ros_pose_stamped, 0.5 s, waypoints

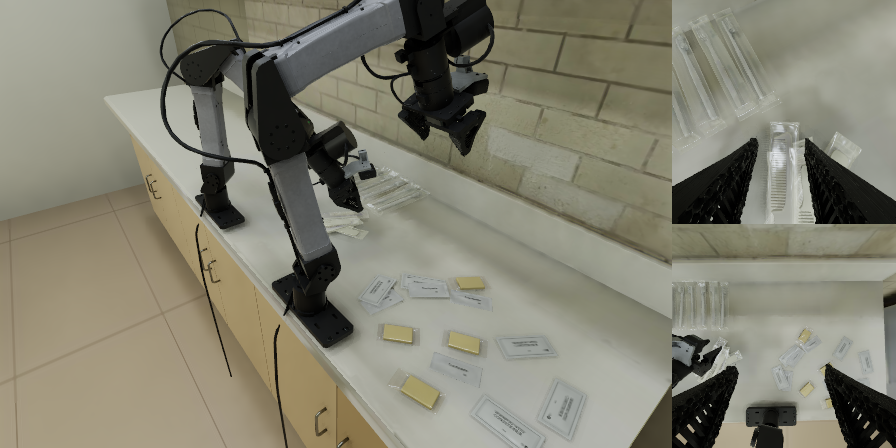R 273 -278 309, 45 0 -89, -1 -100 0, 94. L 288 -24 51, 52 -29 -80, -51 -86 -2, 52. Camera -274 -681 562, 50 66 -56, 80 -60 0
right_pose: {position: {x: 0.2733, y: -0.2783, z: 0.3085}, orientation: {x: 0.973, y: -0.007, z: 0.232, w: 0.000}}
right_gripper: {position: 0.0940}
left_pose: {position: {x: 0.2877, y: -0.0238, z: 0.0506}, orientation: {x: 0.915, y: -0.253, z: 0.305, w: 0.072}}
left_gripper: {position: 0.0516}

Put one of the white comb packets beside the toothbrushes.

right_pose: {position: {x: 0.2733, y: -0.2783, z: 0.3086}, orientation: {x: 0.973, y: -0.007, z: 0.232, w: 0.000}}
left_pose: {position: {x: 0.2863, y: -0.0279, z: 0.0194}, orientation: {x: 0.911, y: -0.262, z: 0.306, w: 0.084}}
left_gripper: {position: 0.0530}
